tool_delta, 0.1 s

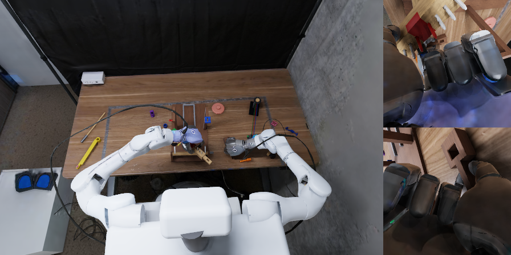R 230 1296 586, -17 71 69, 97 0 24, 9, tips -55 -157 232, -54 -172 232, -27 -148 136, -6 -149 133, 15 -156 127. L 25 1105 485, 1 100 -2, 71 1 70, 26, tips -53 155 228, -53 190 229, -23 156 128, -4 159 124, 14 165 116. Camera 1304, 0 87 48, 100 0 0

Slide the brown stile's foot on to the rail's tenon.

R500501500500500500491 L500500500500500500474t500500500
